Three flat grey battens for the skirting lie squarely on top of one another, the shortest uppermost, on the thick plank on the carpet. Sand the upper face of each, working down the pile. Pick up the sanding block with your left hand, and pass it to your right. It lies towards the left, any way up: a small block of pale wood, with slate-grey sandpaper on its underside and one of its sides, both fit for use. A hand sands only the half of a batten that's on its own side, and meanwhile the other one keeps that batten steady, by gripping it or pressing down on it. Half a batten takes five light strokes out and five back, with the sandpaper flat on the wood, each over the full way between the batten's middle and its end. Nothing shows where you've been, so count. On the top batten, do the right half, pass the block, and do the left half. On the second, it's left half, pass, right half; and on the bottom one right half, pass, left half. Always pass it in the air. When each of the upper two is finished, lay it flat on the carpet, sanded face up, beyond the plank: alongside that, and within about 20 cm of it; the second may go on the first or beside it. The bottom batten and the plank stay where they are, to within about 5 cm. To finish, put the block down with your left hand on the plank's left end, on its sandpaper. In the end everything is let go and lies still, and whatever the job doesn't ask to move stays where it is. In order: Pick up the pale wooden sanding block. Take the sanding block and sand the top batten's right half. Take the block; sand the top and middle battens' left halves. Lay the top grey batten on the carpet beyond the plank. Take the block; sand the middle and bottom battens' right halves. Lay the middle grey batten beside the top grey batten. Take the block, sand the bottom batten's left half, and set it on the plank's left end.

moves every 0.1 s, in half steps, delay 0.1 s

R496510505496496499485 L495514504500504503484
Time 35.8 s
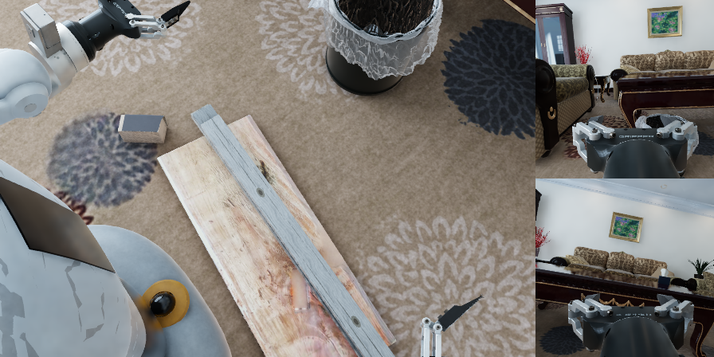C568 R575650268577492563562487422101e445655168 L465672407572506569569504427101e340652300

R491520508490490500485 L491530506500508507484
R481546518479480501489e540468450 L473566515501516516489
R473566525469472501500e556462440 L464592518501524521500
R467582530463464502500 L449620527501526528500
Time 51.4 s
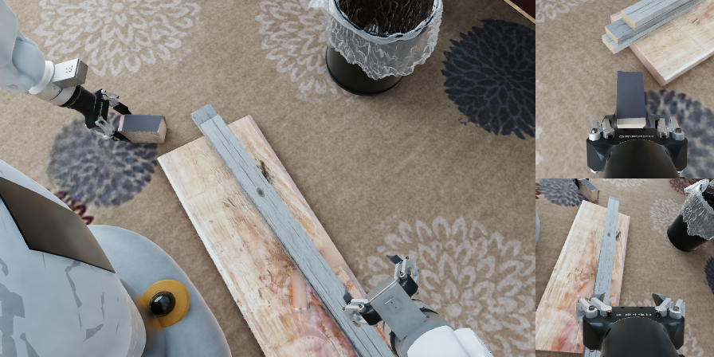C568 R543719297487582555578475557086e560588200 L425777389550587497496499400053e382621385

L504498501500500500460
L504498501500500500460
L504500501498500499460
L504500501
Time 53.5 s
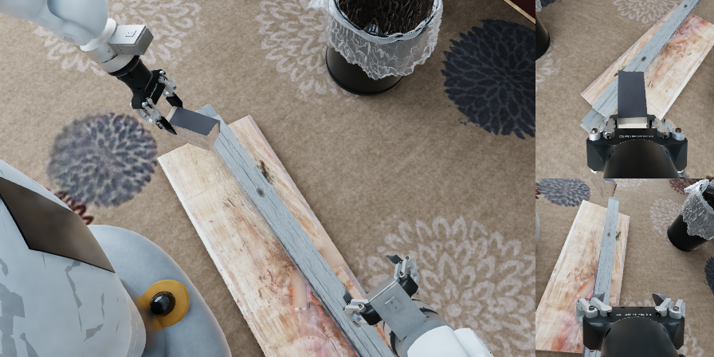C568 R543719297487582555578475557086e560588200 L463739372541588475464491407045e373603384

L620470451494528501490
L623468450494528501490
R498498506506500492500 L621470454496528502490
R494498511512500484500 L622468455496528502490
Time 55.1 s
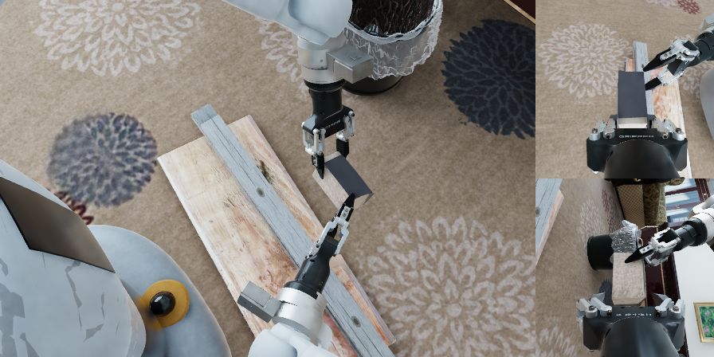C568 R536720329540517590520402510086e553637224 L534721340512584448419478446045e447607383

R510504530
R507502520
R506502509500500500460
R502500504500500500460
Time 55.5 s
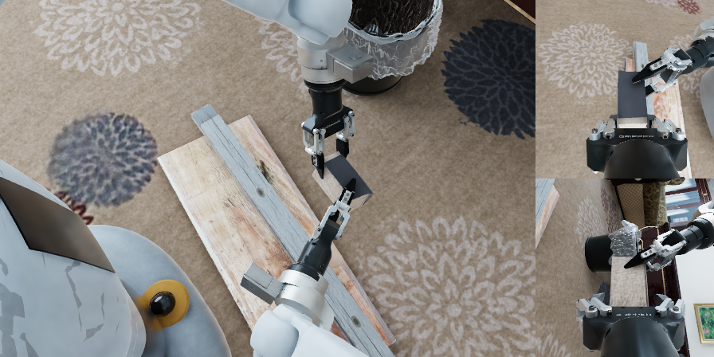C568 R537721335540517590519402510086e553638228 L534721340512584448419478446045e447607383

R503498500500500500460
R502496501501500498460
R502496501501500498460
R502498501501500498460
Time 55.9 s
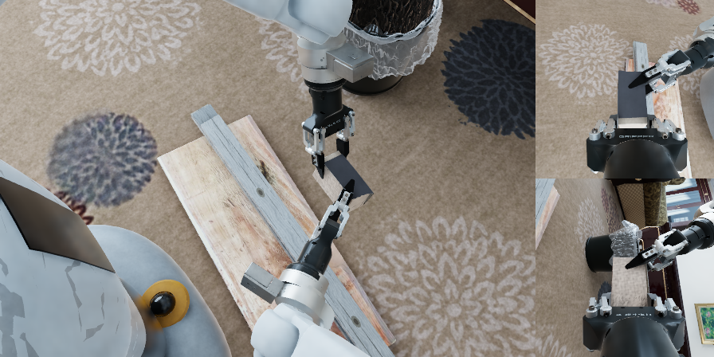C568 R537721335540517590520402510058e553638228 L534721340512584448419478446045e447607383

hold
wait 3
L500502500500500500524
L500502500500500500524
L500502500500500500521
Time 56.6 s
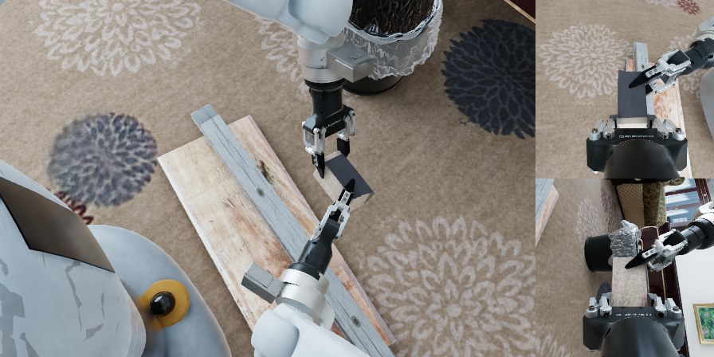C568 R538721336540516590519402509058e553638228 L534721340512584447419478446054e447607383

L500500500500500500507
hold
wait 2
L492498514
L484494528
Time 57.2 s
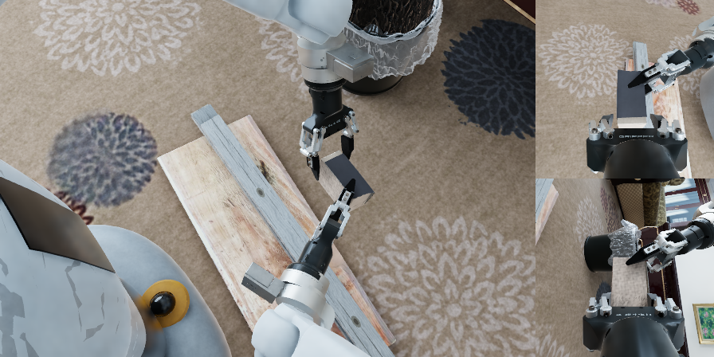C568 R538721336540516590518402509058e553638228 L533721340512584447419478446068e447606383

L460492563
L442490586
R495504496501506508490 L424536560506498495500
R492510494501512516490 L418578518510500487500
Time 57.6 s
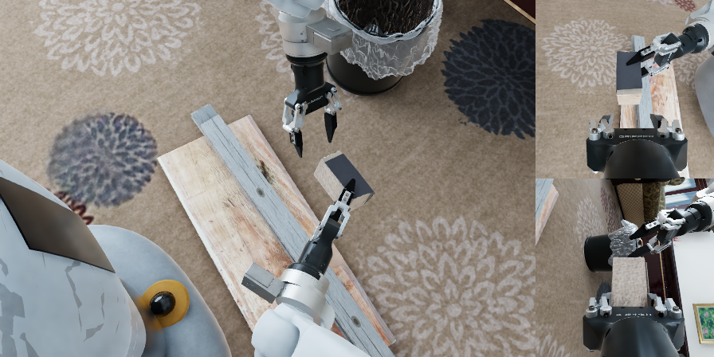C568 R538721336541517590520402509058e552639228 L525720353514584448419480446068e439605386

R480522487501522531490 L405604476507502488500
R475530483503532545490e474540488 L410610469508500489500
R465536481504538554490e468548486 L415608466508502489500
R459538481505542556490 L418606465506502489500
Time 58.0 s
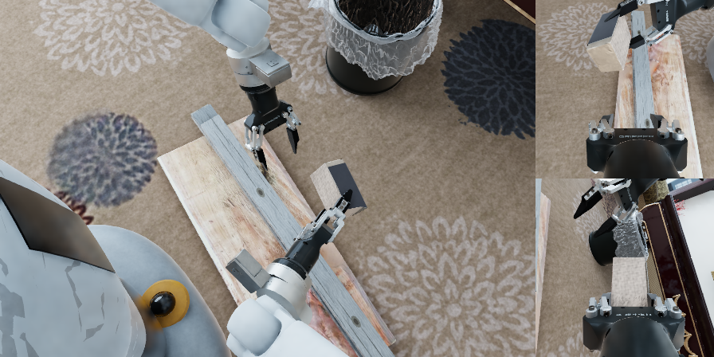C568 R535726333552528581545411502058e548645225 L509741351523586455417493444068e427611389

R459540481506542558490 L441592478503500492500
R459540481506542558490 L462578487
R465538481504544558490 L490556497
R463536482504544558490 L499544502
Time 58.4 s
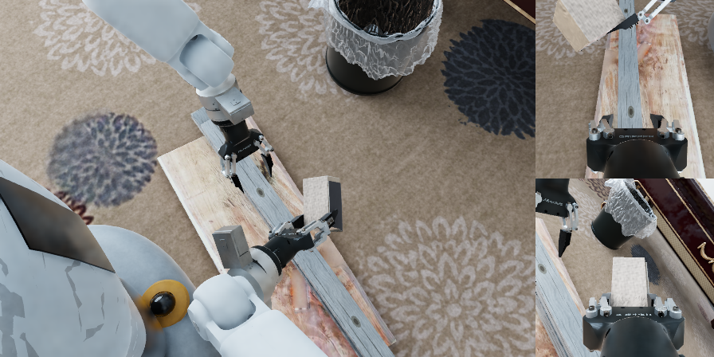C568 R528735329558550564575438480058e541654221 L499758347527586456417498445068e424620388

R462536484505542556490 L502526504
R461538483505542556490 L502516504
R463540482505544556490 L503506502
R466538482506544558490
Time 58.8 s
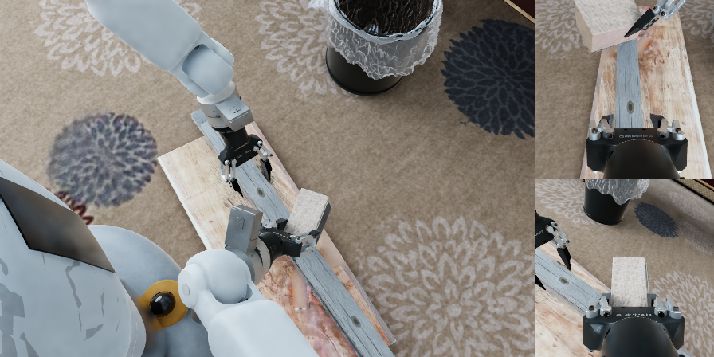C568 R521743324550573547584473452058e534660217 L498763347526586457417498445068e426623387

R472540484505536546490
R481544485502528537490
R492538491500516520490 L502500501501500498460
R504524495500504503490 L502500501501500498460
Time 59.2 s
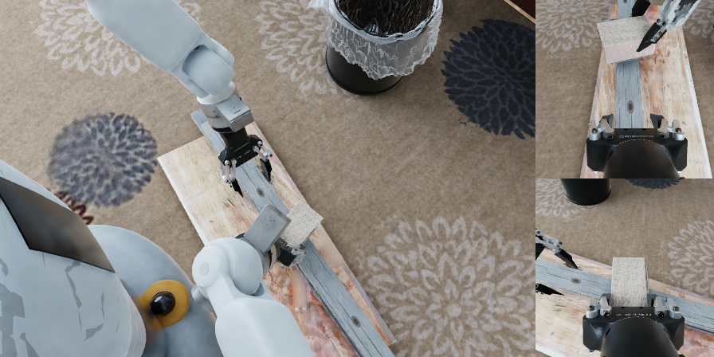C568 R516752322535585539574501433058e530664213 L498764347527586457417498445063e426623387

R501516498 L500500500500500500460
R498514496 L498500499500500500460
R500510497 L498500499500500500460
R500510497 L498500499500500500460
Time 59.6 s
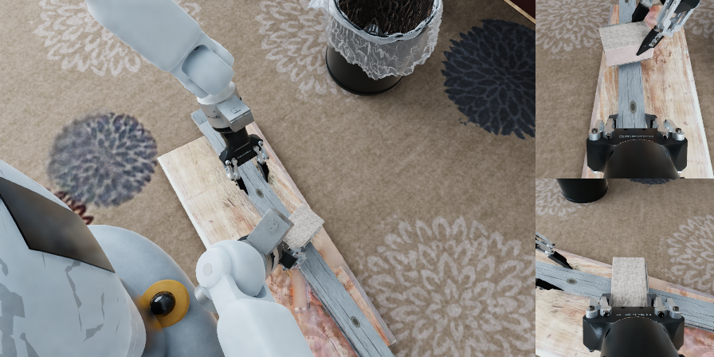C568 R516754322535585539574501432058e529664213 L499764347527586457417499445048e426623387

R500510497
R497510498
R497506498
R498504499
